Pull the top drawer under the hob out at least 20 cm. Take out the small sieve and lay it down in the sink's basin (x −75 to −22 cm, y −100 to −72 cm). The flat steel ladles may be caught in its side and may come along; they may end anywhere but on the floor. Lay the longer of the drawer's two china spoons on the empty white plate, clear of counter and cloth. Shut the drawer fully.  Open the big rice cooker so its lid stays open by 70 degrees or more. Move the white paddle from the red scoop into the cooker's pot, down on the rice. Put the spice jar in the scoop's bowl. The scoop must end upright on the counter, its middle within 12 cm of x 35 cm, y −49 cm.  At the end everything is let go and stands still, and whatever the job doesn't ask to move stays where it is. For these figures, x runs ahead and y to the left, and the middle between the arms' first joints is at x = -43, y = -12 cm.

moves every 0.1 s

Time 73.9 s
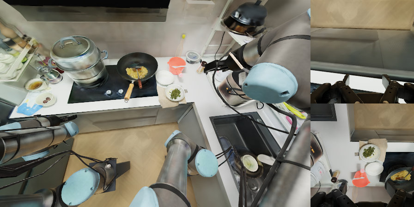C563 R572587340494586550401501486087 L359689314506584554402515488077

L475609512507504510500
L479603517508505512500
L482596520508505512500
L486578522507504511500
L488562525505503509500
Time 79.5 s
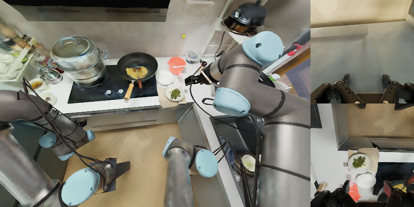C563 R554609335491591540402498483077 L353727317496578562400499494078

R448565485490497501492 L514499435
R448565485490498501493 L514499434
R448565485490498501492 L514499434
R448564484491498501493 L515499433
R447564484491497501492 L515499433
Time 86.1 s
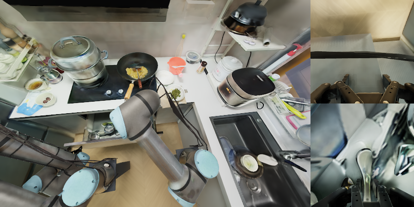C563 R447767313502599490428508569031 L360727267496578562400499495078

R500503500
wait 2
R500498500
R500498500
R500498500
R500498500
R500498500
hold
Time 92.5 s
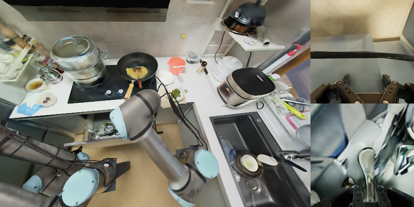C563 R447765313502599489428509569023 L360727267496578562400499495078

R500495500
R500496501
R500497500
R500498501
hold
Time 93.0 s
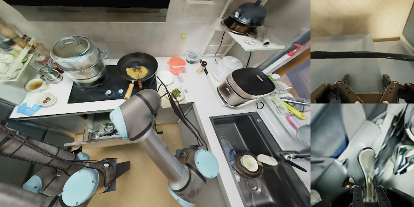C563 R447764313502599489428509569023 L360727267496578562400499495078

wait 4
R500490499
R500480499
R501462499
R501447499
R507442499501502501490
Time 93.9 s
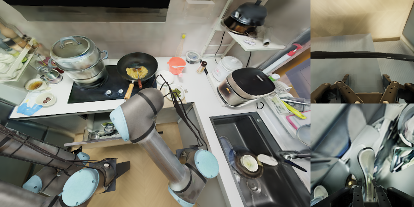C563 R447756313502599489428509569023 L360727267496578562400499495078

R513441499501503501490
R534441499502509502490
R552440499503513503490
R569442499503518504490
R579444500504520505490
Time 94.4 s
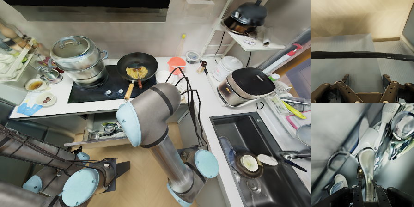C563 R459738313498600491435505576023 L360727267496578562400499495078

R586442504503522504490
R590439507503523504490
R590433514502523503490
R588429519501523502490
R583424526500522500490
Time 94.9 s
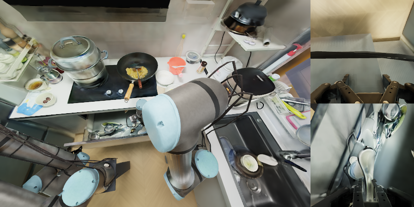C563 R483721316493600495452501588023 L360727267496578562400499495078

R579421530500521499490
R575420537499520498490
R573421543499519498490
R571425550498517498490
R569428558498515498490
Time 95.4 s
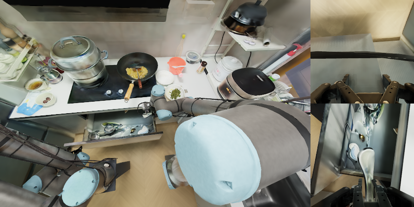C563 R508695328494600495473503596023 L360727267496578562400499495078

R568435567498513499490
R567440575498511499490
R565448583498509500490
R563455589498507500490
R558463596498506500490
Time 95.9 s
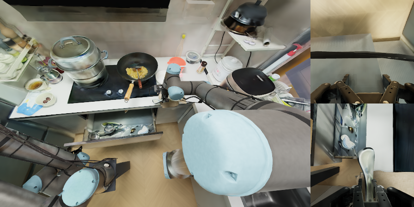C563 R527677351494600494484505599023 L360727267496578562400499495078

R553470601498506500490
R544476606498506500490
R536482610498506500490
R523489613498506500490
R512495615498506500490
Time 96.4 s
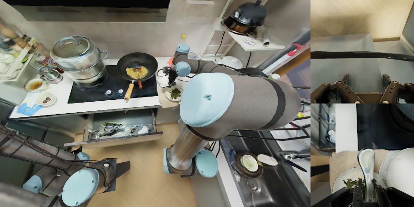C563 R540670383493600492491507599023 L360727267496578562400499495078

R502501610498506500490
R495505604498506500490
R492510587499505500490
R490513573499504500490
R492517550499503500490
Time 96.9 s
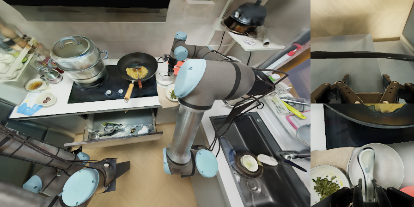C563 R540671412493599491496508600023 L360727267496578562400499495078

R494521532
R496517517
R497513509
R498508504
R498505503
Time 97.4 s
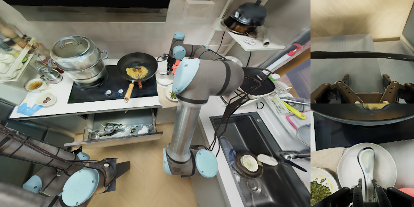C563 R539675418493599491498509600023 L360727267496578562400499495078

R498504502
R498503501
R498502501
R499501500
R499500500
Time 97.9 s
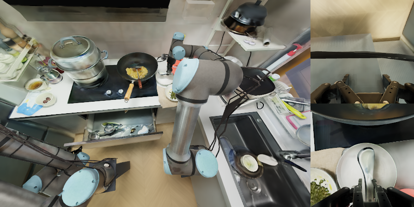C563 R538676419493599491498509600023 L360727267496578562400499495078

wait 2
R499507500
R499514501
R498524501
R497534501
R498535500
R498533500
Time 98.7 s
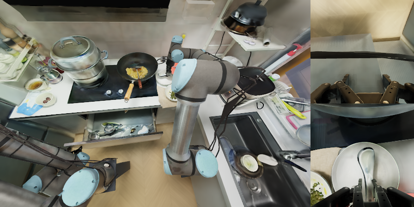C563 R538683419493599491498509600023 L360727267496578562400499495078

R499524499
R500516499
R500510499500500500519
R500506498500500500519
R500504498500500500519
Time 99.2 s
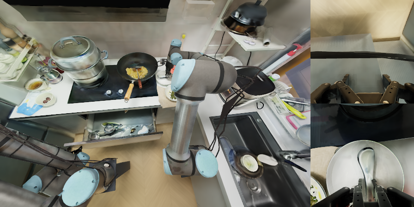C563 R537688419493599491498509600024 L360727267496578562400499495078

R500502498500500500519
R500492499500500500518
R500481500
R499469497
R498458494500499500500
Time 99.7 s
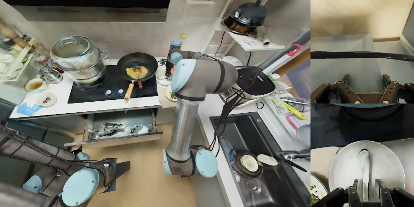C563 R537687419493599491498509600042 L360727267496578562400499495078

R492458475501495502500
R486461457501492504500
R479471433502488506500
R473479415502485508500
R468488403503483509500
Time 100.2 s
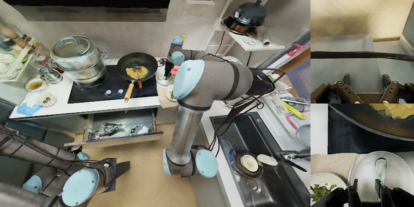C563 R533676404489599491488508599042 L360727267496578562400499495078

R465494396503481509500
R461501394504480509500
R458506393504479509500
R454512395505478509500
R451516396505478510500
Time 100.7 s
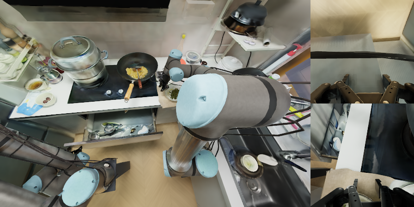C563 R521677372482598491467502594042 L360727267496578562400499495078

R447520399505478510495
R444524402506477509495
R441529406506477509495
R438534410506477509490
R434541417506478508500
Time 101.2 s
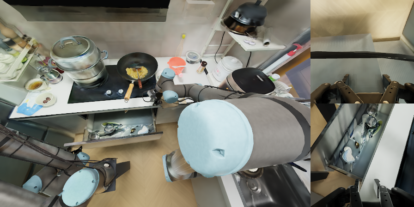C563 R503686343474596491446493584037 L360727267496578562400499495078

R431547422506479508500
R428554431506480508500
R426560437505481507500
R424565445505482507500
R422568451504483506500
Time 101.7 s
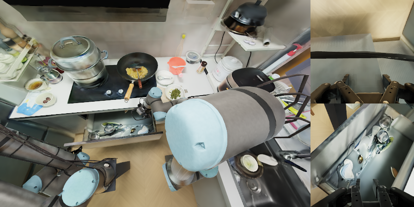C563 R481702323469595491431484570032 L360727267496578562400499495078

R419569457504483505500
R416570462504484504500
R412567469504484502500
R409565473503485501500
R405562478502485499500
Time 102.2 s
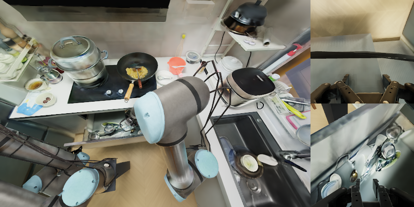C563 R459721312467594489422479558032 L360727267496578562400499495078

R402559483502486497500
R402554487501486496500
R405551489501487495500
R417544491501489496500
R429539493501491496500
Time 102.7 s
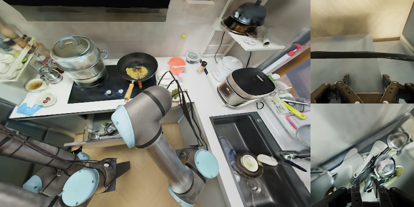C563 R428739308472595486413482545032 L360727267496578562400499495078

R448532495500494497500
R464528496500496498500
R478519498
R487512499
R493506500
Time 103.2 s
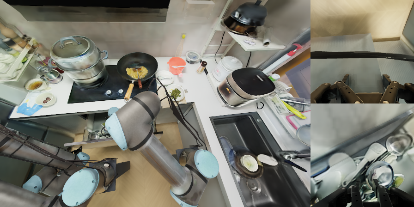C563 R417747306475596484410483541032 L360727267496578562400499495078

R496503501
R498501501
R499500502
hold
hold
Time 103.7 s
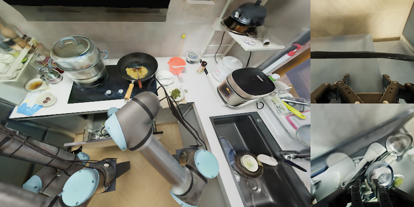C563 R417748306475596484410484541032 L360727267496578562400499495078

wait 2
R498506499
R496512498
R493523496
R490532494
R490533493
R491531494
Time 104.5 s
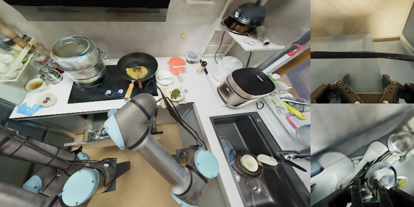C563 R415754305475596484410483541032 L360727267496578562400499495078

R494522495500500500468
R496515497500500500468
R498508498500500500468
R499505498
R499502499500500500478
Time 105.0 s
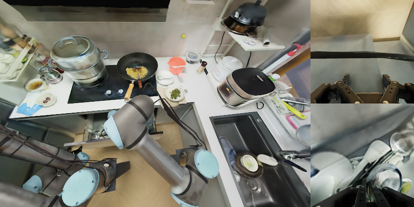C563 R413759305475596484410483541006 L360727267496578562400499495078

R499501499500500500493
R500502498500500500495
R501502498500500500495
R501502498500500499495
R501501498
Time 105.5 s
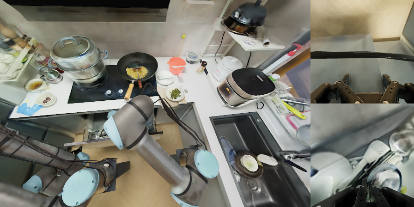C563 R413759305475596485410483541005 L360727267496578562400499495078

R501501498
R501501499
R501501499
R501501499
R501501499
R502495498
R502489497
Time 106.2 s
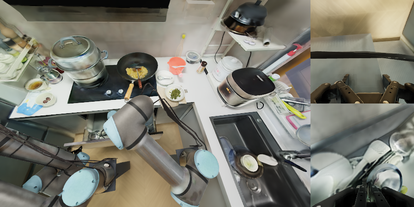C563 R413759305476596485410484541005 L360727267496578562400499495078

R503481497
R503474496
R503471497
R503471496
R502478497
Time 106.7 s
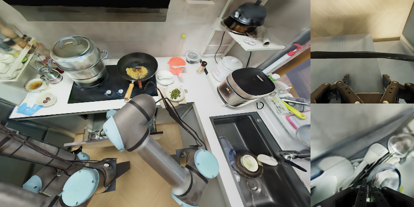C563 R414752304476596485410484541005 L360727267496578562400499495078

R501484498
R501490499
R500494499
R500496499
R500497499
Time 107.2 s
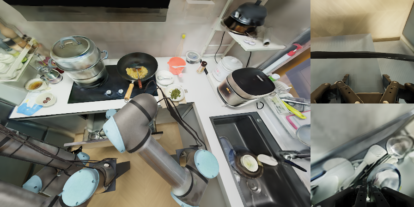C563 R414749303476596485410484541005 L360727267496578562400499495078

hold
hold
hold
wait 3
R500491500
R500480500500499501495
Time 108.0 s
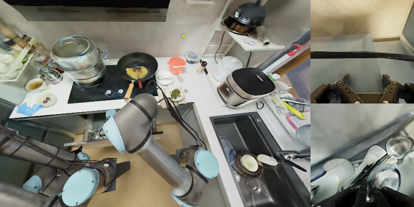C563 R414748303476596485410484541005 L360727267496578562400499495078

R502456500506493503495
R504436500512487506495
R516418499518481507495
R527406499522476508495
R547405497522476507495
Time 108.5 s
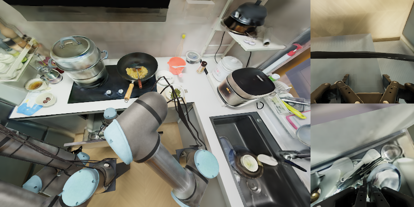C563 R417729303472596493407475525005 L360727267496578562400499495078

R562408496521476506495
R576414499518479504495
R585419503517481503495
R589424508515483501495
R591429512514484501495
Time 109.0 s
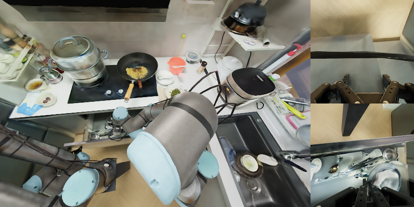C563 R437704303468595504405468501005 L360727267496578562400499495078

R583438514512486500495
R575446514510488500495
R558459512508490500495
R544469509506493500495
R529480506504495500495
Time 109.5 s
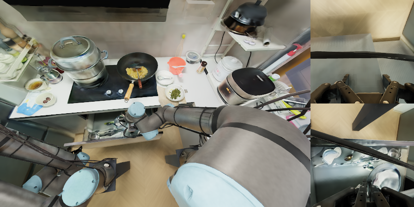C563 R460687307467594511406469484005 L360727267496578562400499495078

R517489504502497500495
R509494502
R505498501
R502499501
hold
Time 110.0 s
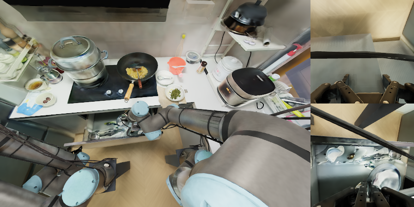C563 R463685308467594511407469482005 L360727267496578562400499495078

hold
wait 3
R505499500500502500495
R510497501499503500495
R526492503497507499495
R541488505495511498495
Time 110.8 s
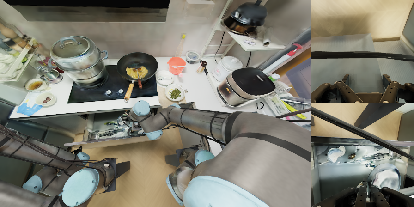C563 R466684308467594511406469484005 L360727267496578562400499495078

R563482507492517497495
R581477509490522496495
R595473510488526496495 L498499499
R604470510487529495495 L495499499
R609470509488531495495 L494499503
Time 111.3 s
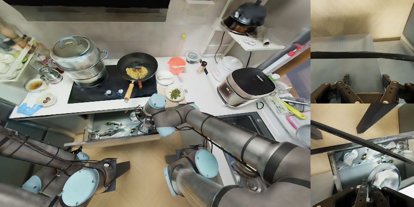C563 R490676312473596508404473509005 L360727267497578562400500495077

R611471508488531495495 L494499507
R613473506489532495495 L494499514
R615475504490532494495 L495499519
R616478501491533494495 L495499528
R616481499492533494495 L494499535
